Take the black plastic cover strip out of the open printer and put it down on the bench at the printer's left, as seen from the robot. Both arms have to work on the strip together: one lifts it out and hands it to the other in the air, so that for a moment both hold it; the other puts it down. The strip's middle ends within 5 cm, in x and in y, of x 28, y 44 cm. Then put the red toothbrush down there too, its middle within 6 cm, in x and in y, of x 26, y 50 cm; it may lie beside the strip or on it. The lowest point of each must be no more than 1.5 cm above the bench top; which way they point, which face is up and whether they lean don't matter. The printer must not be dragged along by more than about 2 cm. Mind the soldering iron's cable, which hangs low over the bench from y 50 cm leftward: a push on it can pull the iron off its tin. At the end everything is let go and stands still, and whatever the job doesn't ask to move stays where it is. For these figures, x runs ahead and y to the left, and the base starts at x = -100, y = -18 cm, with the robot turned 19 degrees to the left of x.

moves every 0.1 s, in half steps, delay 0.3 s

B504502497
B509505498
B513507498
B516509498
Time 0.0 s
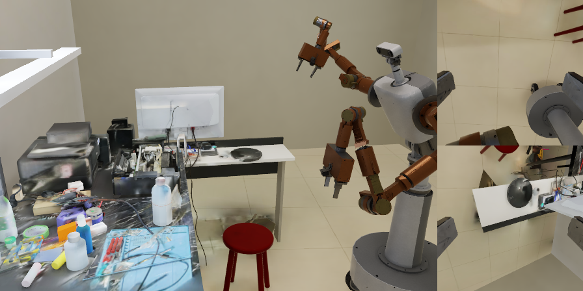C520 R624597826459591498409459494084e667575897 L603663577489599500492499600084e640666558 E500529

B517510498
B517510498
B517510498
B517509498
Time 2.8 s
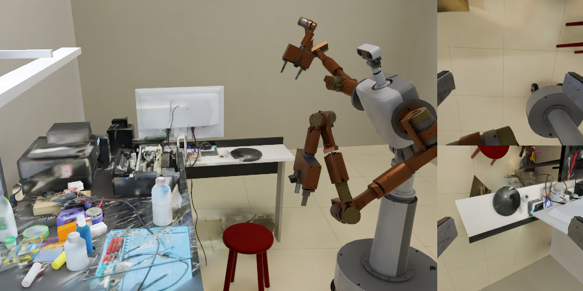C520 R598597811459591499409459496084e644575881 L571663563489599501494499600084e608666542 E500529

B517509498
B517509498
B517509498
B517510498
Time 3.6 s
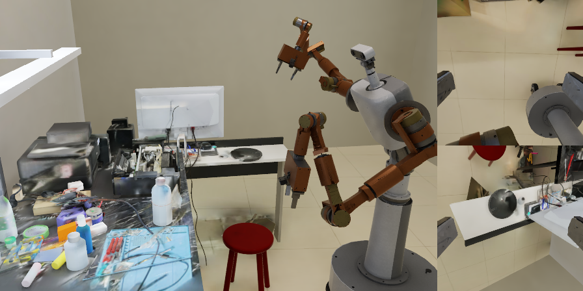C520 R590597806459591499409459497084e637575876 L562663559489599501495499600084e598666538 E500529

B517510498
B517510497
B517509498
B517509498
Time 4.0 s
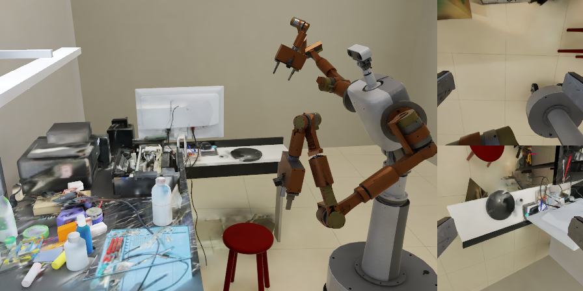C520 R586597804459591500409459497084e633575874 L557663556489599501495499600084e593666535 E500529

B517509498
B517510498
B517510498
B517510498
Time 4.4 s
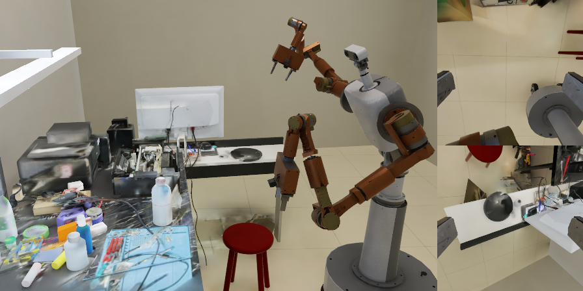C520 R583597802459591500409459498084e629575871 L552663554489599501496499600084e589666533 E500529

B517510498
B517510498
B517510497
B517509498
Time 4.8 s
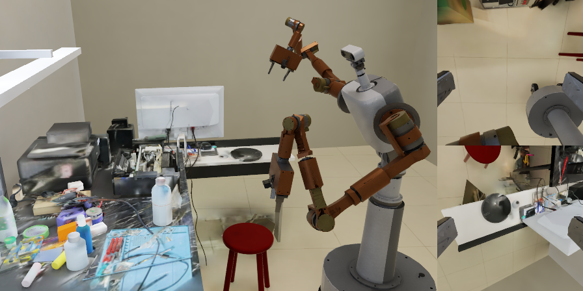C520 R579597800459591500409459498084e626575869 L547663552489599501496499600084e584666531 E500529

B517509498
B517509498
B517510498
B517510498
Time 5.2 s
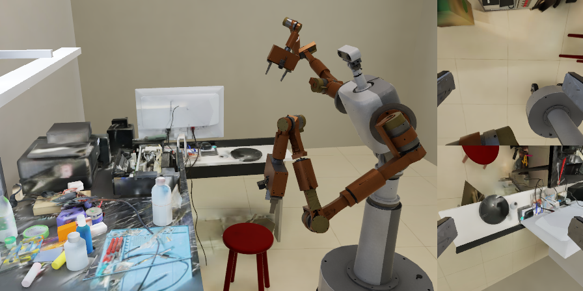C520 R575597798459591500409459498084e622575866 L543663550489599501496499600084e579666529 E500529

B518510498
B518510498
B518510498
B517510497
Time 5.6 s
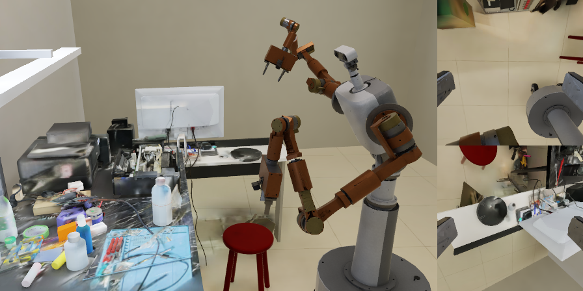C520 R571597795459591500409459499084e618575864 L538663548489599501497499600084e574666527 E500529

B517510497
B517509498
B517509498
B517509498
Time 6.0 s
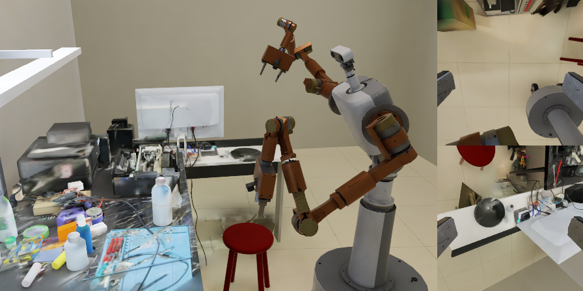C520 R567597793459591500409459499084e615575862 L533663546489599501497499600084e569666525 E500529

B517510498
B517510498
B517510498
B517510498
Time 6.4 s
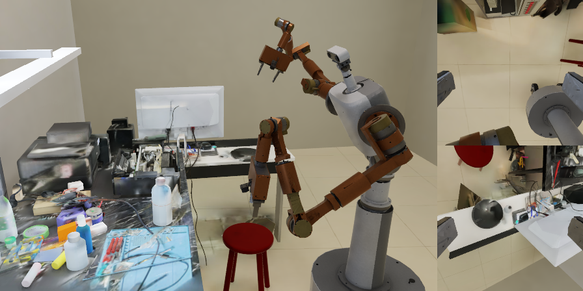C520 R563597791459591501409459499084e611575860 L528663544489599501497499600084e564666523 E500529

B517510498
B517510498
B517509498
B517509498
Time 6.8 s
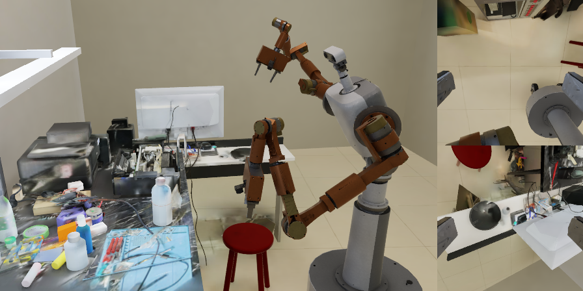C520 R559597789459591501409459500084e607575857 L523663542489599501498499600084e559666520 E500529

B517509498
B517510498
B517510498
B517510498
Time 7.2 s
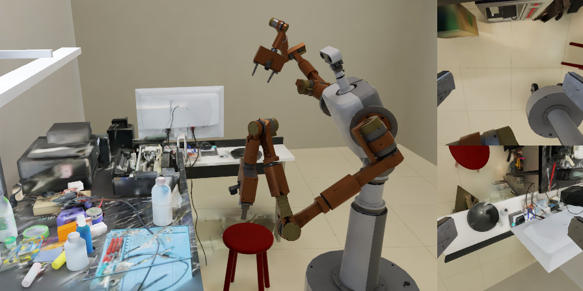C520 R555597787459591501409459500084e604575855 L518663540489599501498499600084e555666518 E500529

B517510497
B517510498
B517510498
B517509498
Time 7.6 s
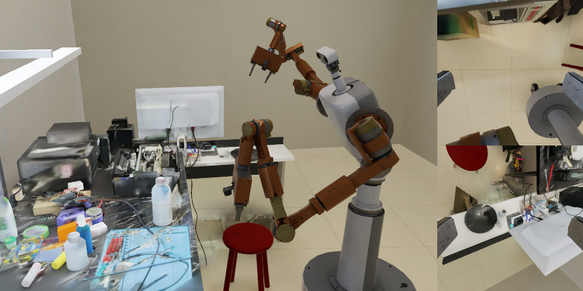C520 R551597785459591501409459500084e600575853 L514663538489599501498499600084e550666516 E500529

B517509498
B517509498
B517510498
B517510498
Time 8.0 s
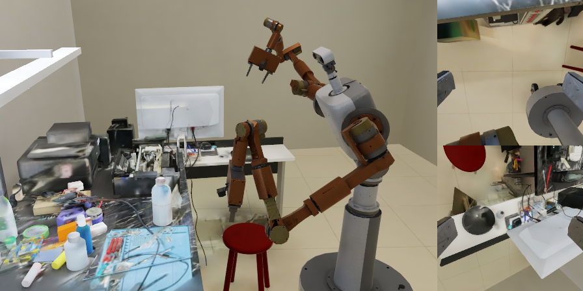C520 R547597783459591501409459501084e596575851 L509663536489599501499499600084e545666514 E500529

B517510498
B517510498
B517510497
B517510497
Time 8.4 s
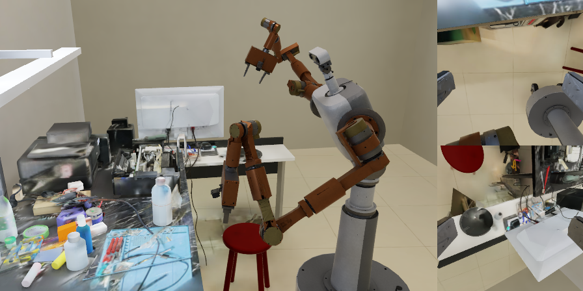C520 R544597781459591501409459501084e593575848 L504663534489599501499499600084e540666512 E500529

B517510498
B517509498
B518509498
B517509498
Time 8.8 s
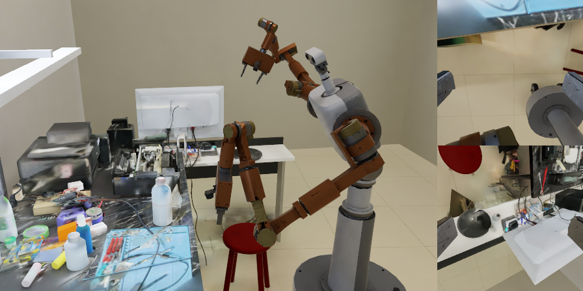C520 R540597779459591501409459501084e589575846 L499663533489599501500499600084e535666510 E500529

B517510498
B517510498
B517510498
B517510498
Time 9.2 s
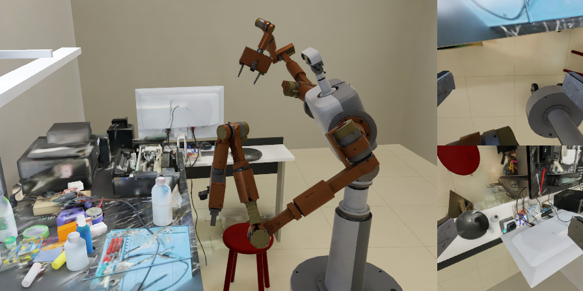C520 R536597777459591502409459502084e585575844 L494663531489599501500499600084e530666508 E500529

B517510498
B517510498
B517510498
B518509498
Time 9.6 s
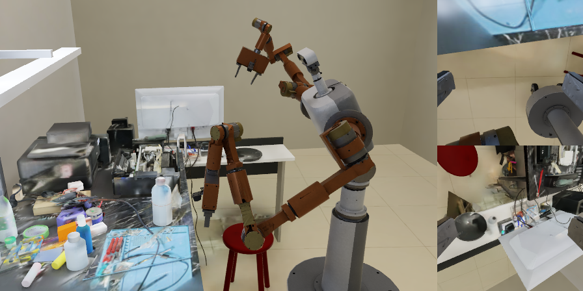C520 R532597775459591502409459502084e582575842 L489663529489599501500499600084e525666506 E500529

B517509498
B517509497
B517510498
B517510498
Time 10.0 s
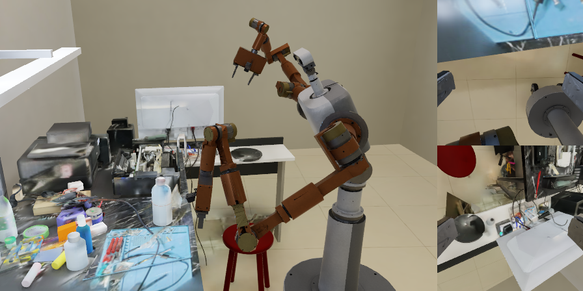C520 R528597773459591502409459502084e578575840 L485663527489599501501499600084e520666504 E500529

B517510498
B517510498
B517510498
B517510498
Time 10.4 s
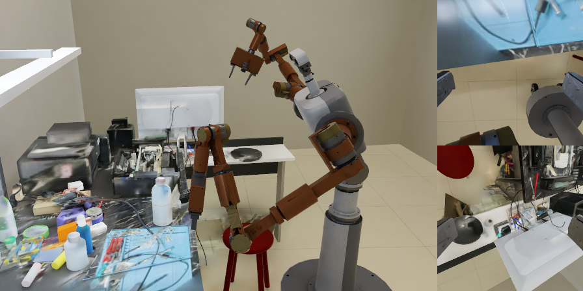C520 R524597771459591502409459503084e574575837 L480663525489599501501499600084e515666502 E500529

B517510498
B517509497
B517509498
B517509498
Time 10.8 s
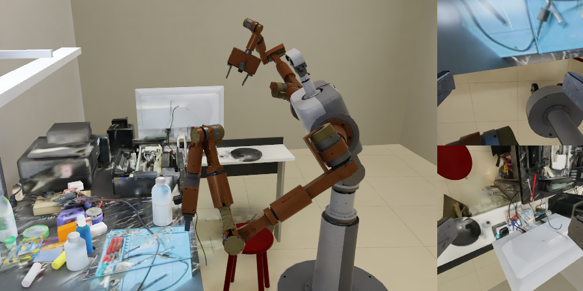C520 R520597769459591502409459503084e570575835 L475663523489599501501499600084e510666500 E500529

B517510498
B517510498
B517510498
B517510498
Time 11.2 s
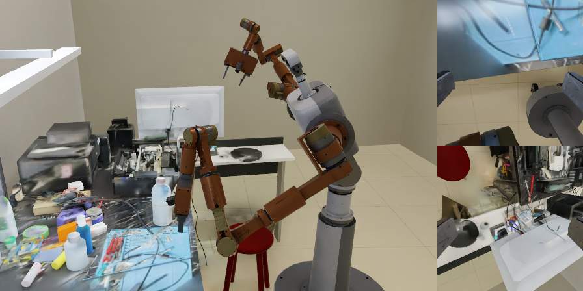C520 R516597767459591502409459503084e567575833 L470663522489599501502499600084e505666499 E500529

B517510498
B517510498
B517510498
B517510497
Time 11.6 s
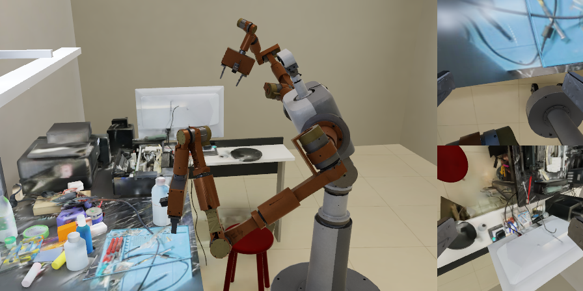C520 R512597765459591502409459504084e563575831 L465663520489599502502499600084e500666497 E500529

B517509498
B517509498
B517509498
B518510498
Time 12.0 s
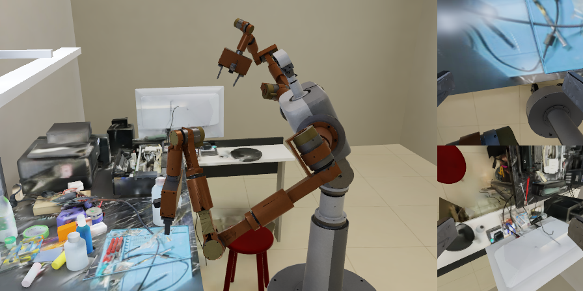C520 R508597763459591503409459504084e559575829 L460663518489599502502499600084e495666495 E500529

B518510498
B518510498
B517510498
B517510497
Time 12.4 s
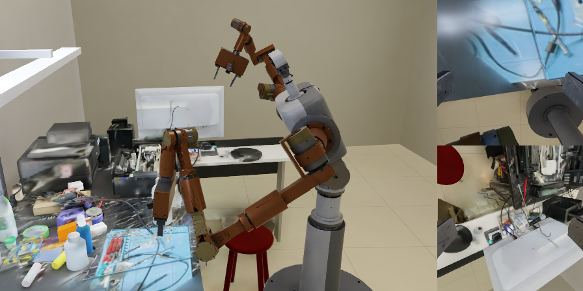C520 R504597761459591503409459504084e555575827 L455663516489599502503499600084e490666493 E500529

B517510497
B517510498
B517510498
B517510498
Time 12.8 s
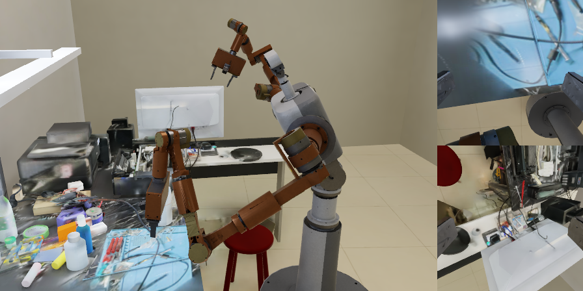C520 R500597759459591503409459505084e551575825 L450663515489599502503499600084e485666491 E500529

B517509498
B517509498
B517509498
B517510498
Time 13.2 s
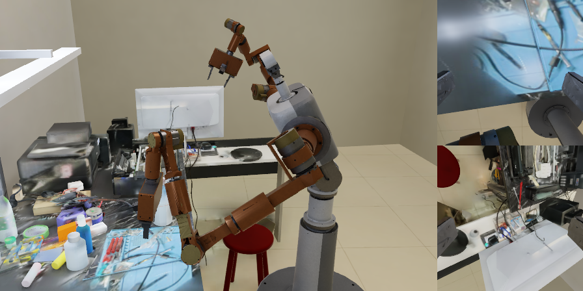C520 R496597757459591503409459505084e548575823 L445663513489599502504499600084e480666489 E500529

B517510498
B517510498
B517510498
B517510498
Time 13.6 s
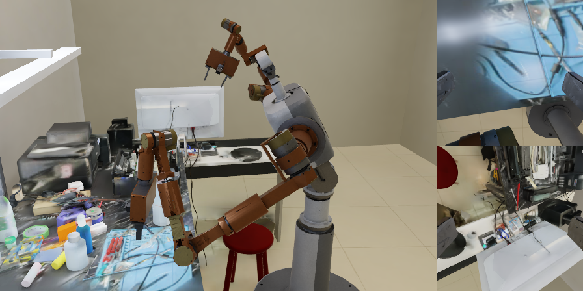C520 R492597756459591503409459505084e544575821 L440663511489599502504499600084e475666487 E500529

B517510498
B517510498
B517510497
B517509498
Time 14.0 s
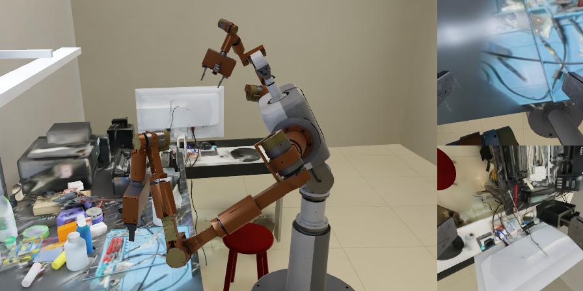C520 R487597754459591503409459505084e540575819 L436663510489599502504499600084e470666486 E500529

B517509498
B517509498
B517510498
B513508498
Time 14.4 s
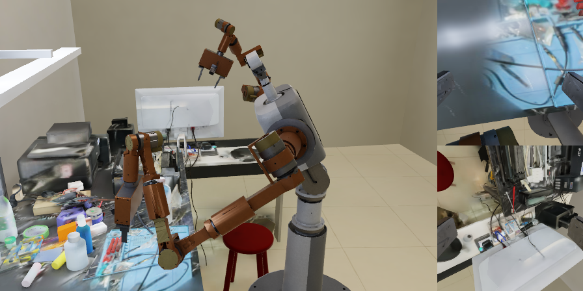C520 R483597752459591504409459506084e536575817 L431663508489599502505499600084e465666484 E500529

B508505499
B504503499
hold
hold
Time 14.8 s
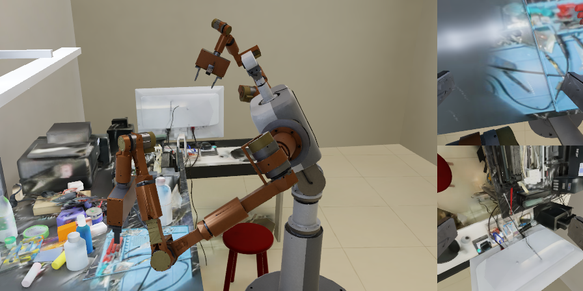C520 R480597750459591504409459506084e533575815 L426663507489599502505499600084e461666483 E500529

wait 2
R498500496e500496498
R488502488500500496500e496484494
R473508477500498492500e492466488
R459514464498496488500e483452481
R446522452497496486500e473438471
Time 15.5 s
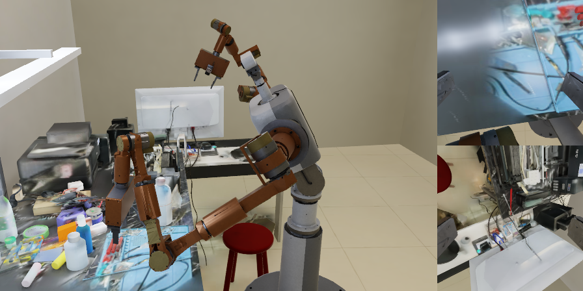C520 R479598749460592504409460506084e532573814 L426663507489599502505499600084e461666482 E500529

R434534445499496484500e458430462
R425548437499494482500e442428452
R419566429499494482500e426432443
R415586425499494482500e409440436
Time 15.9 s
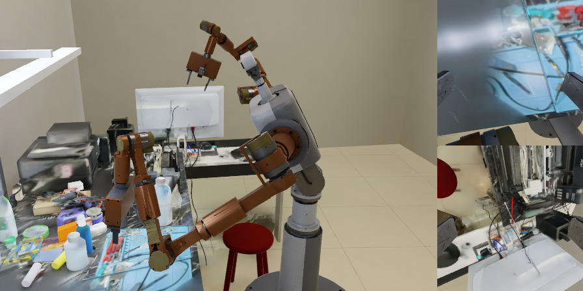C520 R468601739468595500405468504084e526562808 L426663507489599502505499600084e460666483 E500529

R415604423499492480500e395454428
R421620423499492480500e387472423
R431636423497492482500e383490421
R445646426497490482500e385508423
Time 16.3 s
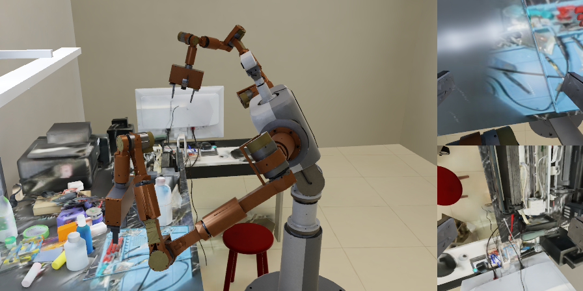C520 R450618724480598497402480500084e509551796 L426663507489599502505499600084e460666483 E500529

R459648434497490482500e389524427
R473642439495492484500e399536432
R486630447496494488500e416542441
R496610456498494490500e432542453
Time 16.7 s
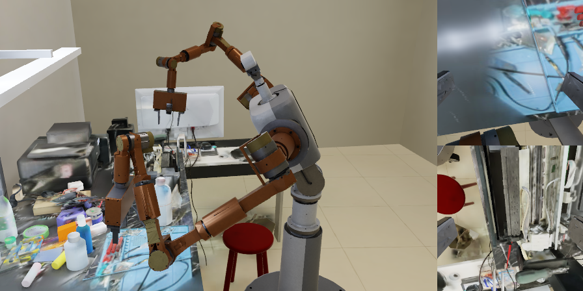C520 R437647708493600494400492494084e487550781 L426662507489599502505499600084e460666483 E500529

R501582470498496492500e450536464
R501548482498498494500e471522479
R502518494e490508490
R502504498
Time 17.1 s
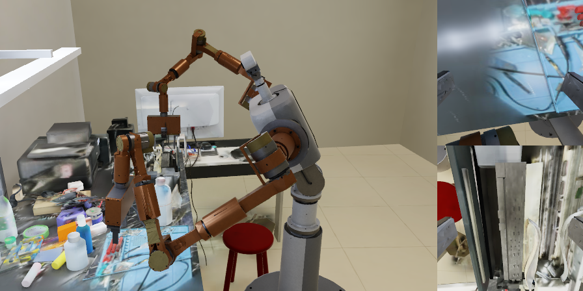C520 R435670699501600491400500491084e472557771 L426662507489599502505499600084e460666483 E500529

hold
hold
hold
R498510500500498500478
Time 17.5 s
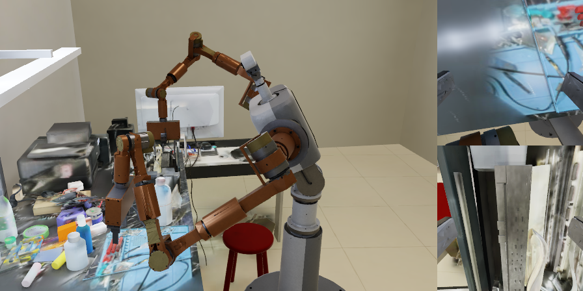C520 R435672698502600491400501490084e469559769 L426662507489599502505499600084e460666483 E500529

R498522500500498502478
R500526500500500500492
R500526500
R498526500
R498526500
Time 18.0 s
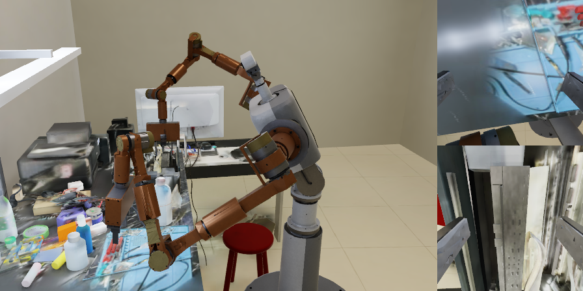C520 R434675698501600490401500489064e468560768 L426662507489599502505499600084e460666483 E500529

R500524500500498502500
R500524500
R498526500
R500526500
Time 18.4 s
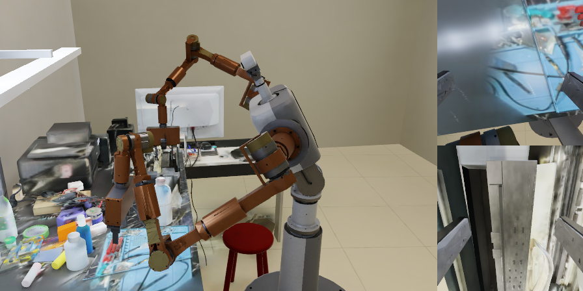C520 R434680698500600490401499489063e466563767 L426662507489599502505499600084e460666483 E500529

R502520500
R500514500
R500510500
R500506500
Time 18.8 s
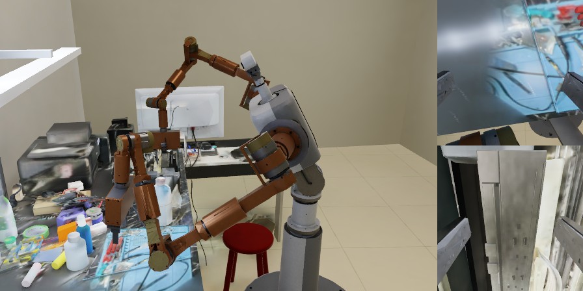C520 R434685698500600490401499488063e465564766 L426662507489599502505499600084e460666483 E500529

R500502500502500500470
R500502500502500500470
R500500500500500500488
R500500500500500500494
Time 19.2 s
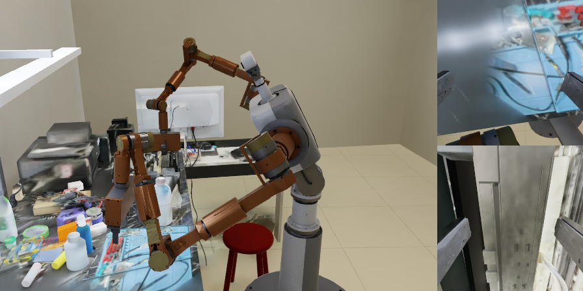C520 R434687697500600491401499488045e464565766 L426662507489599502505499600084e460666483 E500529

R500500500500500500494
R498500500500500500494
R500490500500500500504
R500480500
R500462500
R498446500
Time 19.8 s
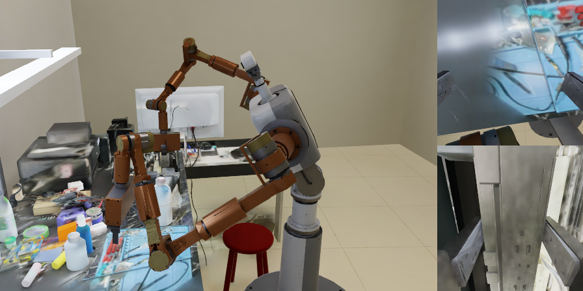C520 R434687698501600491401500488039e465564766 L426662507489599502505499600084e460666483 E500529

R498430500
R498418498
R498450498
R498486498
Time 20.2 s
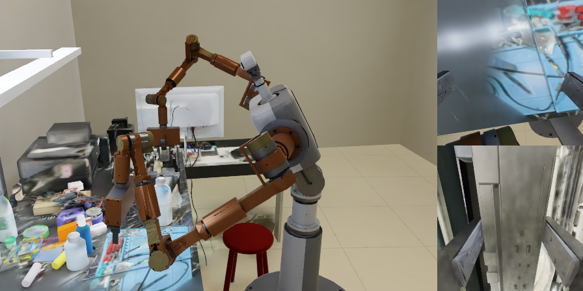C520 R434676698501600492401500489039e467561767 L426662507489599502505499600084e460666483 E500529

hold
hold
hold
R498500498500502498500e498500498
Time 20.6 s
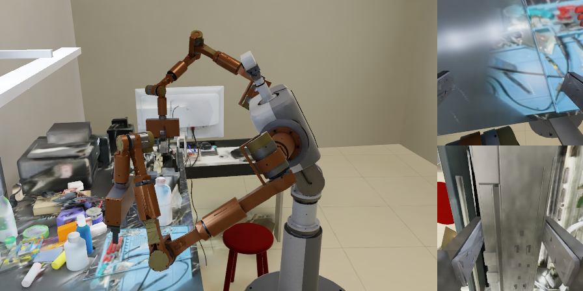C520 R434669697500600491401499488039e470557768 L426662507489599502505499600084e460666483 E500529

R490498494500508498500e494500490
R480498491502516500500e489498480
R471498485506524498500e483498469
R463496479506532498500e476498457
R457496472506538498500e474496449
R451494466506542498500e471498439
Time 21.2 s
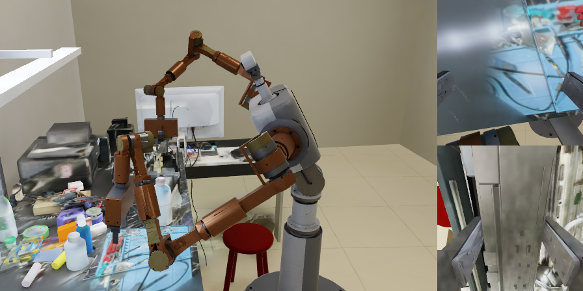C520 R430669697501600493400501500039e468557764 L426662507489599502505499600084e460666483 E500529

R448494458506544498500e469500431
R448492450506548500500e469502425
R450492442506552500500e471504419
R451492436506552500500e472506413
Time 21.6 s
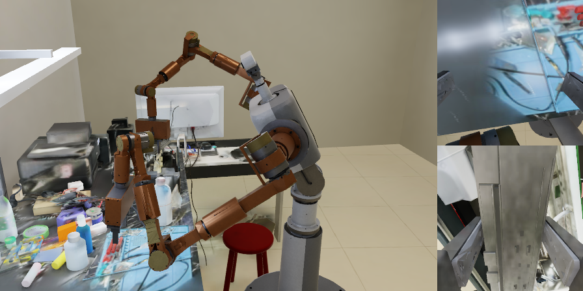C520 R420668690501600497405501531039e463557753 L426662507489599502505499600084e460666483 E500529

R453492428504554500500e474510411
R459492422504554500500e478512411
R465492419502552500500e482514411
R470492415500550502500e486514412
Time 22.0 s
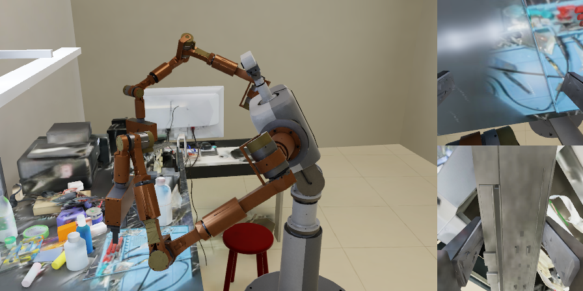C520 R409666678500600501425499566039e457558736 L426662507489599502505499600084e460666483 E500529

R474490415500550502500e491516416
R480492415500546500500e493520418
R487494418498542500500e497520424
R493494422498540500500e499518432
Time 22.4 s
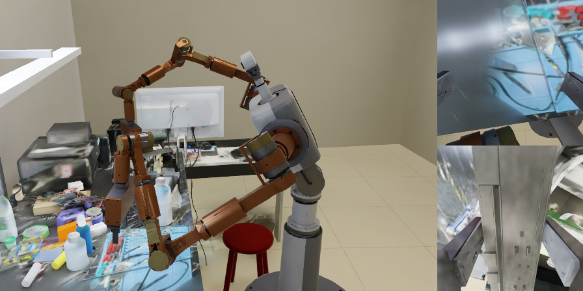C520 R402664661500600502457498590039e454560718 L426662507489599502505499600084e460666483 E500529

R495494430498534500500e501516438
R499494438498528500500e502514448
R502496450498524500500e502512460
R503498464498516500500e503510470
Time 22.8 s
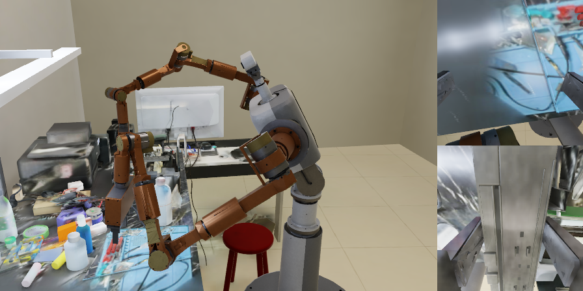C520 R400662645500600501485499599039e453564704 L426662507489599502505499600084e460666483 E500529

R501498478498508498500e501506482
R500500492e500504490
R500500496
hold
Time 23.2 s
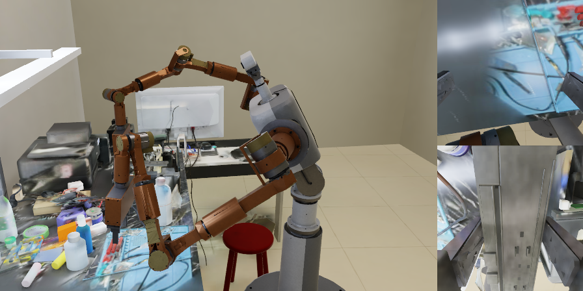C520 R400661637500600499497501600039e454566698 L426662507489599502505499600084e460666483 E500529

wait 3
L496498508e496498504
L489496532502506500500e489492512
L483492565504512500500e479482525
L478488595504518498500e470472537
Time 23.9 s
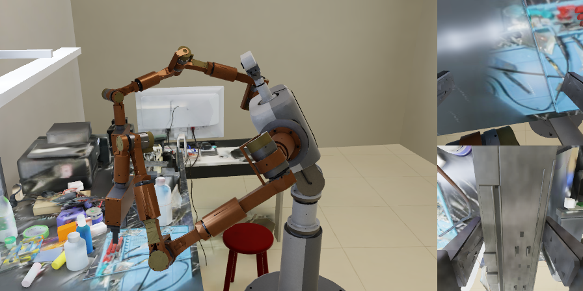C520 R400661636501600499498501600039e454566697 L426662507489599502505499600084e459665484 E500529

L477482625504522496500e460460550
L482478649504524496500e454448560
L491476665504524494500e453438568
L503476676502524492500e451428576
